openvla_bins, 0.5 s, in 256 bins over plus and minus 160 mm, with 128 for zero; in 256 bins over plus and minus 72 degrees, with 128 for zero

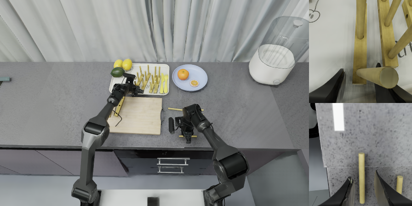R 156 150 968, 2 52 85, 0 -85 52, 24. L -119 -90 1166, 22 -12 97, 95 27 -18, 35. Camera 942, -3 -56 -83

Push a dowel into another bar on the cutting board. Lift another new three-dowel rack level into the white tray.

128 128 128 128 128 128 61 116 131 71 133 131 126 91
